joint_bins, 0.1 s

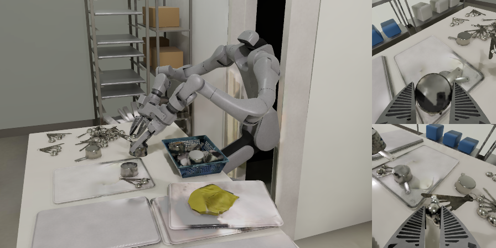R joints -33 -52 -38 -117 77 -64 -23, 606 -105 112, 59 33 -74, 57 -82 9, 35. L joints 31 47 25 -111 -44 79 -12, 656 189 168, 58 -29 -76, -58 -80 -14, 90. Camera 969 1687 830, -32 -88 -34, -94 34 0

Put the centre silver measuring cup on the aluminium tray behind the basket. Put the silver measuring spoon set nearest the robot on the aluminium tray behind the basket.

138 132 114 137 124 133 134 0 125 120 130 137 128 128 139 105
